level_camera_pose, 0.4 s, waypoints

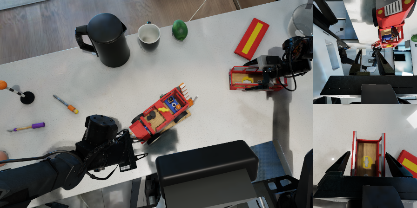R 361 766 321, -71 70 3, 4 0 100, 96. L -39 633 39, 66 74 17, -24 -1 97, 35. Camera 816, 0 96 27, 100 0 0
R590692330429570503504500600096 L490658260566574517476499597035

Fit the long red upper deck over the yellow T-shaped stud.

R588693330429571502503501600054 L490658260566574517476499597036
